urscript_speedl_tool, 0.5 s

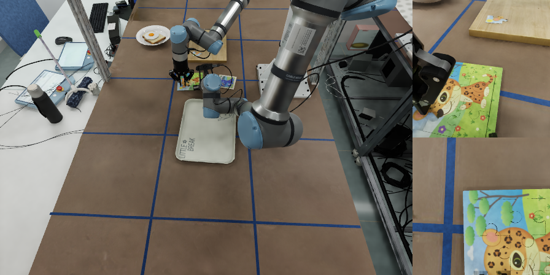R -142 966 1071, 0 100 0, 100 0 2, 22. L -29 965 1040, -16 72 68, 98 1 22, 0. Camera 984, -1 81 59, 100 1 0

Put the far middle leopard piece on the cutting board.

speedl(in_tool([0.001, 0.000, 0.002, 0.00, 0.00, 0.00]), a=5) # right
rq_move(255) # right
speedl(in_tool([0.000, 0.000, 0.000, 0.00, 0.00, 0.00]), a=5) # left
rq_move(255) # left
